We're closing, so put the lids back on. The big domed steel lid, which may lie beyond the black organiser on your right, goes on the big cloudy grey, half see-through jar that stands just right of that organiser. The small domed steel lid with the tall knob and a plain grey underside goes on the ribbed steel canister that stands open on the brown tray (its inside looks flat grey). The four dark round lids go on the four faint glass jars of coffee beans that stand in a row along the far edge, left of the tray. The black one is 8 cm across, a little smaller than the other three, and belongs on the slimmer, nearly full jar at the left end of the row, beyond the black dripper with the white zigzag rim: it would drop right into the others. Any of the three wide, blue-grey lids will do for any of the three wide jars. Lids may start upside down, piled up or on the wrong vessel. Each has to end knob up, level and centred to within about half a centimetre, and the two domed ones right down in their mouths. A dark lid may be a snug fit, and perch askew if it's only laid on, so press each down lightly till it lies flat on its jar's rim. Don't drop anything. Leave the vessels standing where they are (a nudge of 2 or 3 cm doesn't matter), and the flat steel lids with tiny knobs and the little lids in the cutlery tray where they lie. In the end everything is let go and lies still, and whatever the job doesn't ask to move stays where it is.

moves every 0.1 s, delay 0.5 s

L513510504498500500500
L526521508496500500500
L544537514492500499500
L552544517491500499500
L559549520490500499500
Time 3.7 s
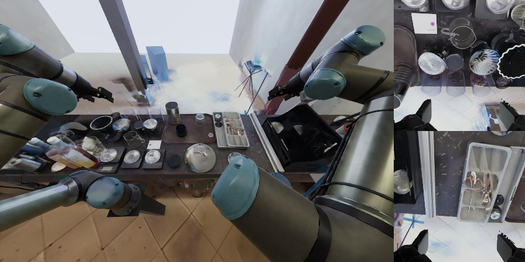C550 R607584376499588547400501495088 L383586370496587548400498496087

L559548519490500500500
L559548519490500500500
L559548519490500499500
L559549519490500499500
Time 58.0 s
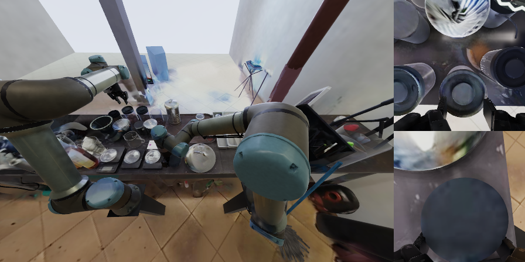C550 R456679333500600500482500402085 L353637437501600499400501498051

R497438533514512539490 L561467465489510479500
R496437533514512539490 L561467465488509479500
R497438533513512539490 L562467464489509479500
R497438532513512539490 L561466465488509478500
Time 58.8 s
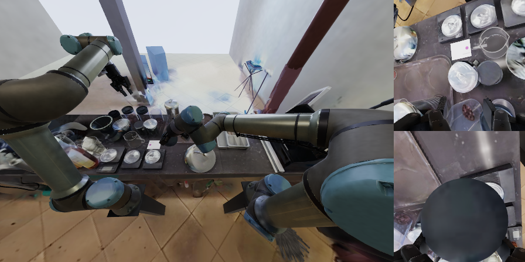C550 R454628350440574529460504408085 L389604415541587472411545510051

R499440533513512540490 L560466465489509479500
R498439533513512539490 L560468466488509478500
R498451526511509532490 L549474473491508482500
R499462520508508525490 L539480479492506486500
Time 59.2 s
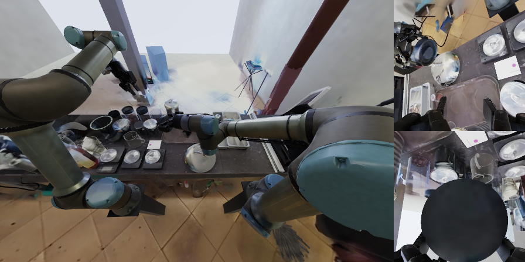C550 R453604361419531549447496415085 L412593403558568455428569511051

R499482510504504513490 L519490489497503493500
R499493505502502505490 L508497496498501497500
R499502500
hold
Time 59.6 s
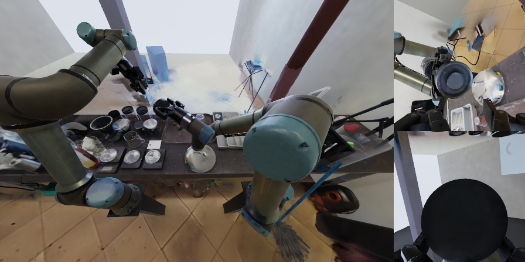C550 R452582373424481562440481422085 L433580390567543440450586506051

R500502501
R500502501
hold
hold
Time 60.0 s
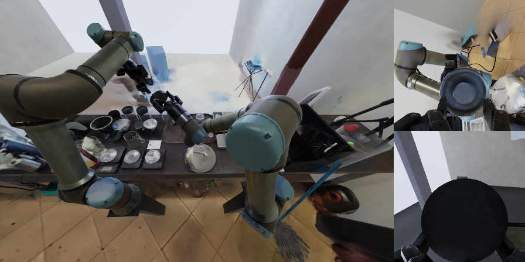C550 R452575377432466565440476424085 L440577386568534435458591504051

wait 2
L512506490
L523513480
L529515473
L524512476
L518508482
L514506486
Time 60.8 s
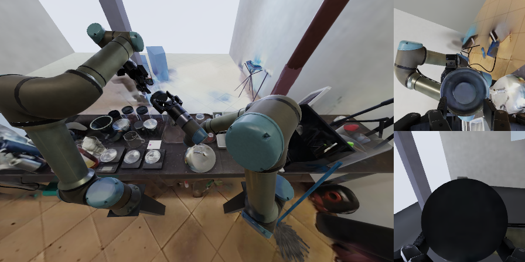C550 R452575377432466565440476424085 L440577386568534435458591503051

L508503493
L504501496
L501499499501500500460
L501499499500500500460
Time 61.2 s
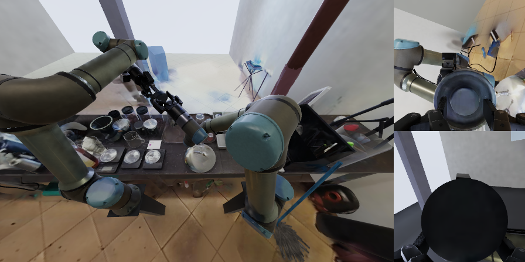C550 R452575377432466565440476424085 L449582378568534435458591503051

L501499499500500500460
L501499499500500500460
L501499499500500500460
L501499499500500500460
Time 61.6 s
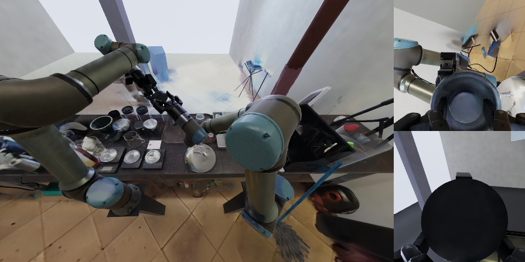C550 R452575377432466565440476424085 L452583375568534436458591503050

hold
hold
hold
hold
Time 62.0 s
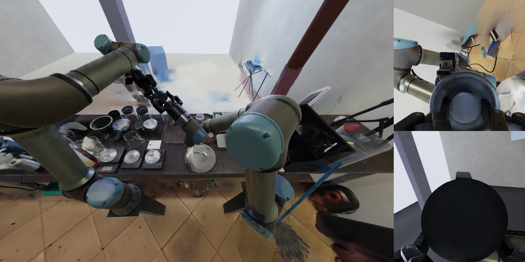C550 R452575377432465565440476424085 L452583375568534436458591504044

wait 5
R499500500499500500514
hold
R502496500
R504492499
R517499487500499498500
R527510477499498496500
R538528470494495483461 L489499512502499502490
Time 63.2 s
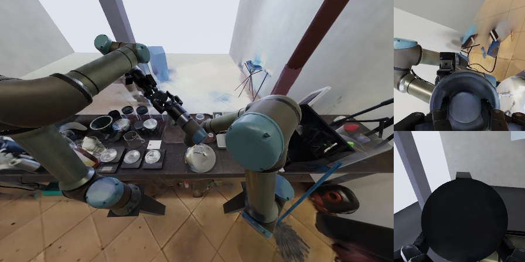C550 R452575377432466565440476424086 L452583375568534436458591504044

R538538472489492472461 L478499524503498505490
R539545474486490463463 L469517540509493516490
R536544477486489463480 L470537545513490525490
R535545478486489463495 L471551548516486531490
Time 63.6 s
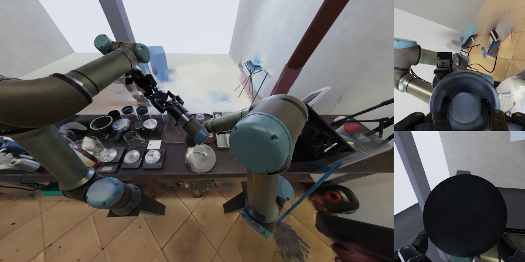C550 R456575375431467565440476424088 L452583375568534436458591504044

R535545478486489463500 L472551547517486532490
R535545478487489463500 L471551547517486531490
R536545478487489462500 L471550547517487531490
R536543479486489462500 L470548548515488529490
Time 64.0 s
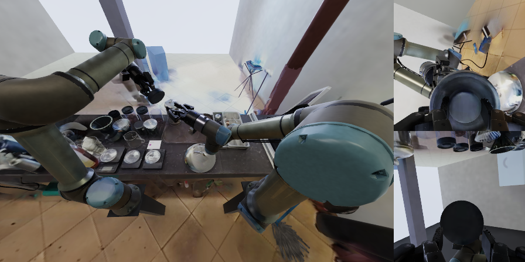C550 R469589365419502559441486420051 L445586384567546441448585508044

R536543479486489462500 L470546549515488528490
R536543478486489463500 L468544551513489525490
R536544478486489463500 L467544551512490524490
R536544479486489463500 L467544550511491521490
